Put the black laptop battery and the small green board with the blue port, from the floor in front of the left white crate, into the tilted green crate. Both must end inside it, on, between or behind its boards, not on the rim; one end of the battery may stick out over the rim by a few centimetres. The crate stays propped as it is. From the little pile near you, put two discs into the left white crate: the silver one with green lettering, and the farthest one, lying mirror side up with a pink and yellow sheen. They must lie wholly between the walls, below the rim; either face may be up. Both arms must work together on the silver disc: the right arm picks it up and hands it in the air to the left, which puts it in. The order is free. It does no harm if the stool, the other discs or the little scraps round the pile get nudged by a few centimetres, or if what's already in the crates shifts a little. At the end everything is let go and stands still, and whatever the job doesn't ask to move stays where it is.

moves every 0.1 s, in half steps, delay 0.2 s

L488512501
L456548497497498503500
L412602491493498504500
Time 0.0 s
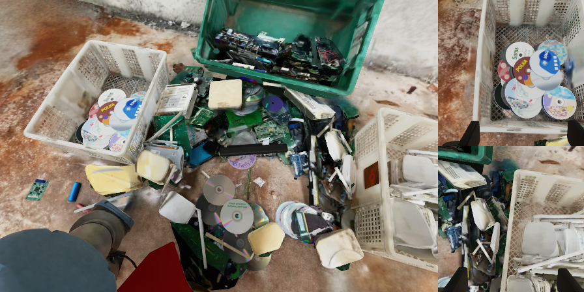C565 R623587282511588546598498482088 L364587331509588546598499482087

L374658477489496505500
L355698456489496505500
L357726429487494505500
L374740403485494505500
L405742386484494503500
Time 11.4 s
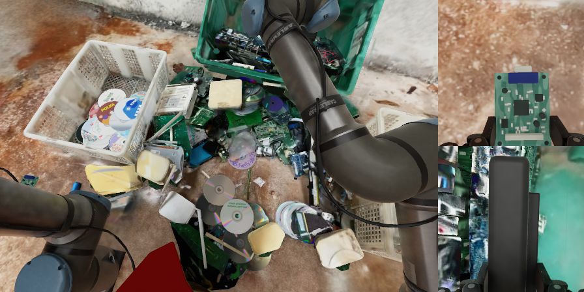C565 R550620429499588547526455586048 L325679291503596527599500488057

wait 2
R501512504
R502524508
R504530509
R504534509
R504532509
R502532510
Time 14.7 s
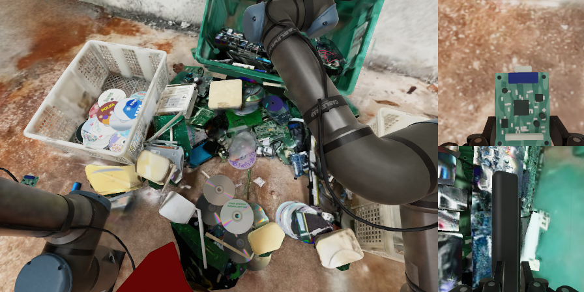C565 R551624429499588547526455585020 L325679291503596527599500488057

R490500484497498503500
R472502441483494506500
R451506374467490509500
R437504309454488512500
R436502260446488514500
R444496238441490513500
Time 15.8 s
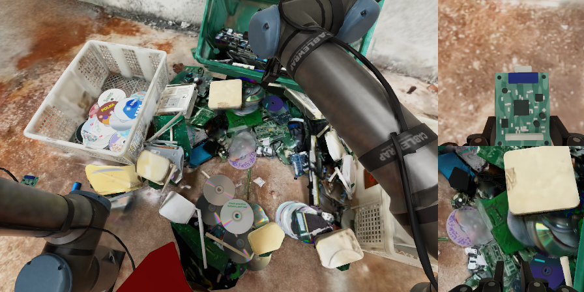C565 R536624362484599495518508598020 L325679291503596527599500488057

hold
hold
hold
R494514493498500500500
R479548470490500502500
R456592432480498504500
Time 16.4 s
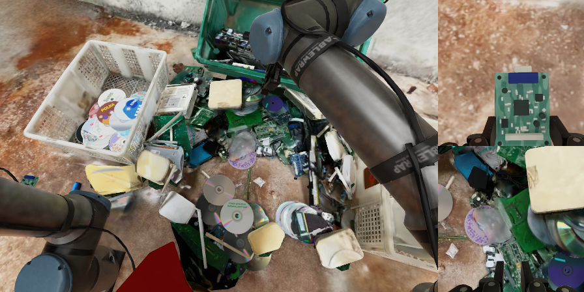C565 R535624357484598491518512598020 L325679291503596527599500488057

R439632393468498505500
R435656355462500504500
R439668327455502502500
R450668304455504500500
R466652299454504498500
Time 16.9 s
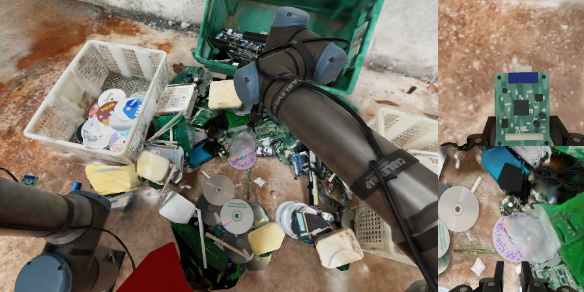C565 R525649336481594471517532593020 L325679291503596527599500488057

R482632301458504497500
R495602323462504496500
R503576356470504496500
R504542409483502498500
R503518458494502499500
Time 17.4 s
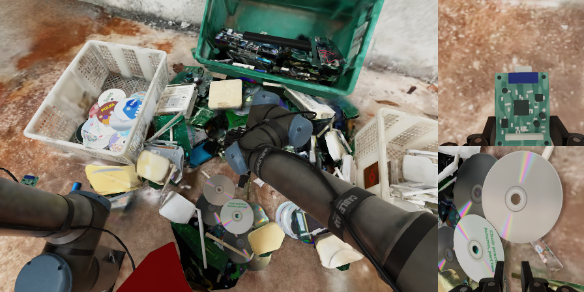C565 R519680293481580443521560577020 L325679291503596527599500488057

R500502490
hold
hold
hold
L497496505
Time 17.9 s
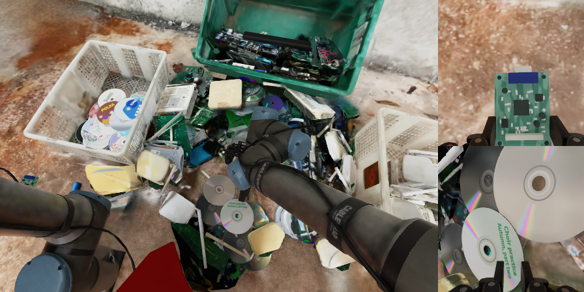C565 R520684285481577439522564573020 L325679291503596527599500488057

L489486517500504500490
L477470536500510502490
L467454556501514504490
L461438580501520506490
L460422605499522506490
L465406629499526506490
L476392651500528508490
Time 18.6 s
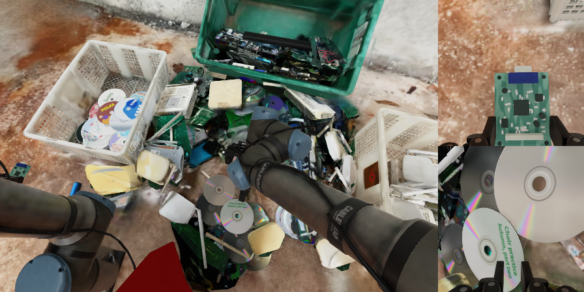C565 R520683285481577439522564573020 L319669303503596527598503479057

L495378669502532508490
L515368687502536510490
L542358698504536509490
L572350703504538509490
L602344703506538509490
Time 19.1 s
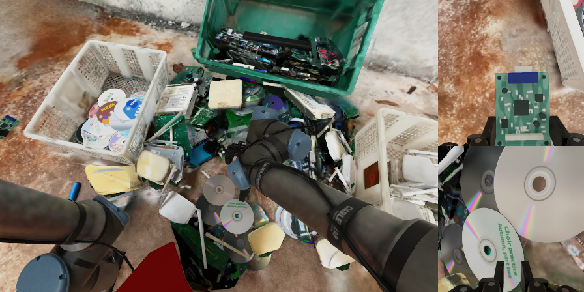C565 R520683285481577439522564573020 L316646335503596527591509458057

L631342694506538509490
L657344680508536507490
L679344661508536507490
L693352640508536507490
L699360613508534507490
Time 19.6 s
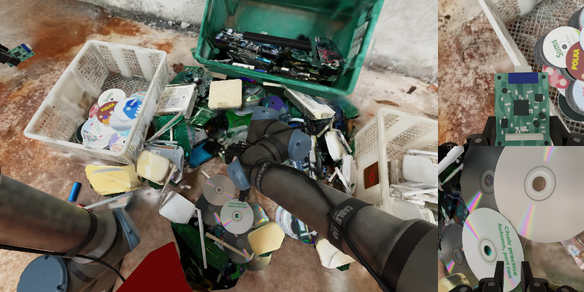C565 R520683285481577439522564573020 L343607383505595531572518433057

L700372589507532505490
L693384566507528503490
L678400545505526503490
L656416529505522503490
L628434515504518501490
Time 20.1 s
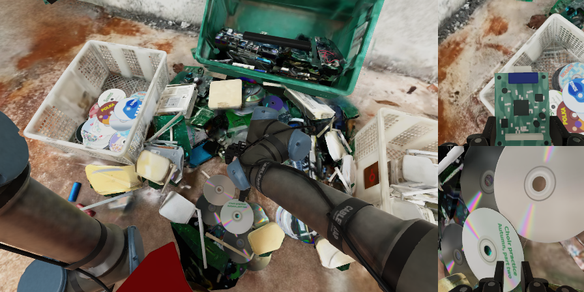C565 R520683285481577439522564573020 L387577405510593535552525418057

L596452507504512499490
L558472503502508500490
L525490503
L504500501
hold
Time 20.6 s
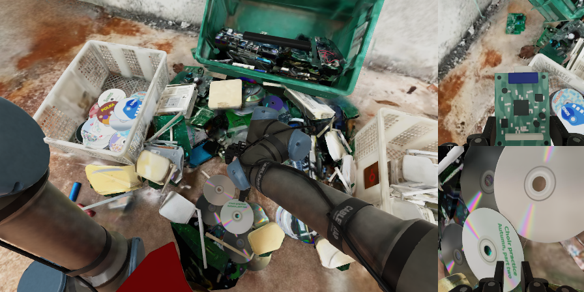C565 R520683285481577439522564573020 L411564408513592537542528414057

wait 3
L533518530502508502490
L623564594509534502490
L755628663517566504490
L710606625515554503490
L775636615517562502490
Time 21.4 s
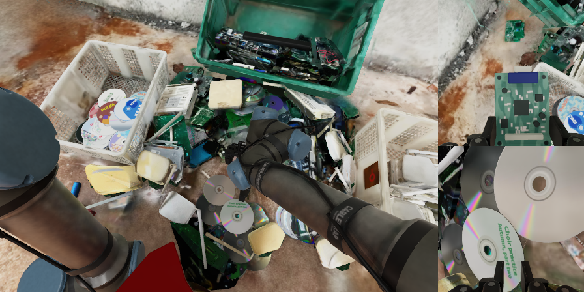C565 R520683285481577439522564573020 L424570417517591538531532410057

L827662587521570502490
L798648571517564502490
L751632524515552501490
L671588505512534499490
L650576502510528500490
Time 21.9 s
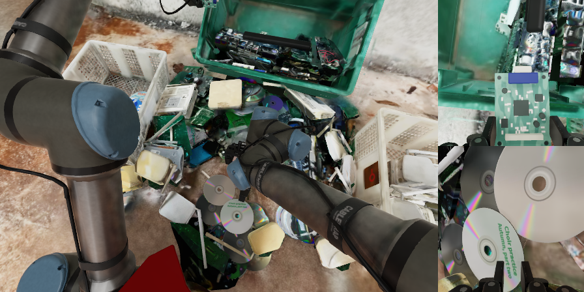C565 R520683285481577439522564573020 L486602440534586537485544412057

L539518500502506500490
hold
hold
hold
hold
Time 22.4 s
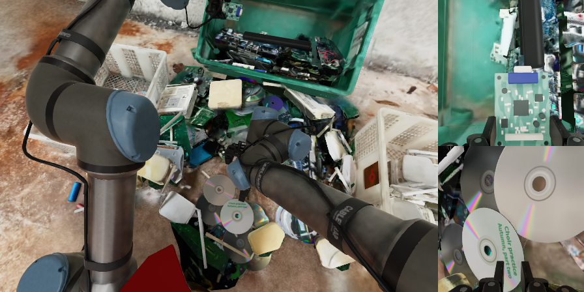C565 R520683285481577439522564573020 L506612440539585536473548416057

L503512505
L505522511
L506530517
L505520513
L505520513
L505522513
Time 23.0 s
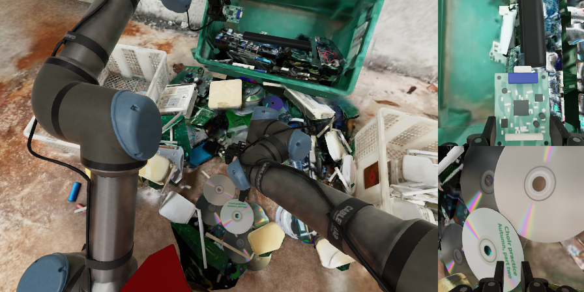C565 R520683285481577439522564573020 L507616442539585536474548416057

L508528517
L507526515
L507526515
L507528513
L507530515
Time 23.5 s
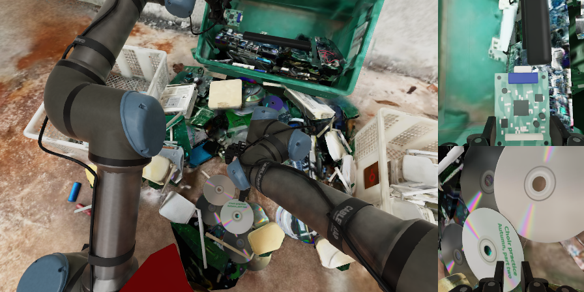C565 R520683285481577439522564573020 L508621446539585536474548416057

L507522511
L503520505
L502520502
L502520500
L502508500
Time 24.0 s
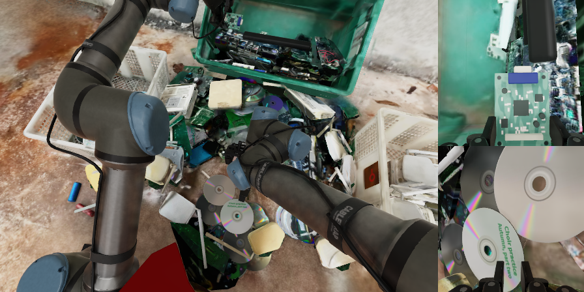C565 R520683285481577439522564573020 L508627448539585536474548416057

L502508498
hold
L502496500502502500514
L502494498502502500510
L502494498502502500510
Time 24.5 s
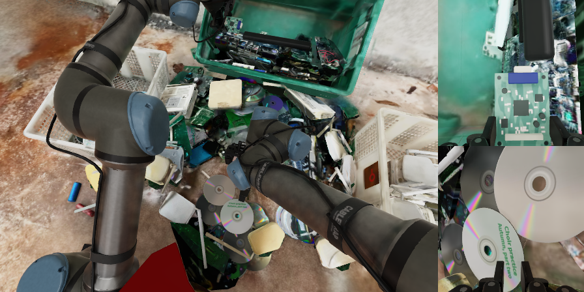C565 R520683285481577439522564573020 L508630448539585536474548416057

L500494498500500500506
L495486497
L492478492
L487472488
L489476488
